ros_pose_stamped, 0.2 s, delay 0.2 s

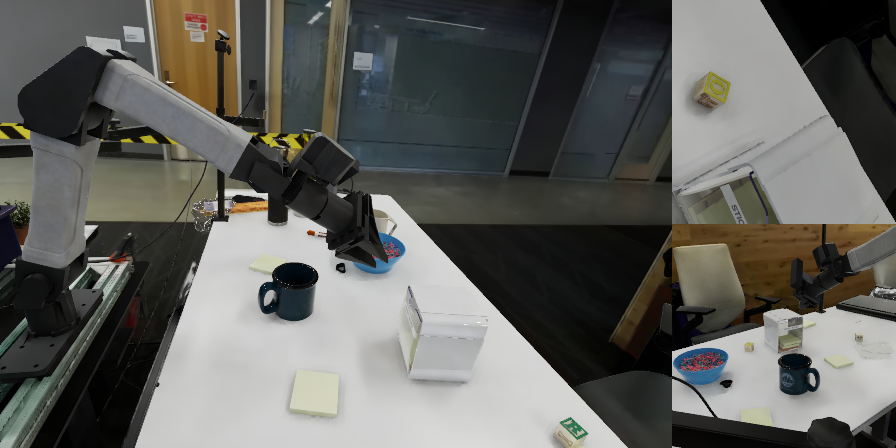R 537 -34 215, 83 16 -53, 53 -52 67, 25. Camera 344 -512 505, 21 89 -41, 98 -18 10
pose: {position: {x: 0.5365, y: -0.0337, z: 0.2154}, orientation: {x: 0.744, y: 0.457, z: 0.456, w: 0.170}}
gripper: {position: 0.0254}

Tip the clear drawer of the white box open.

pose: {position: {x: 0.5738, y: -0.0411, z: 0.1956}, orientation: {x: 0.675, y: 0.552, z: 0.446, w: 0.201}}
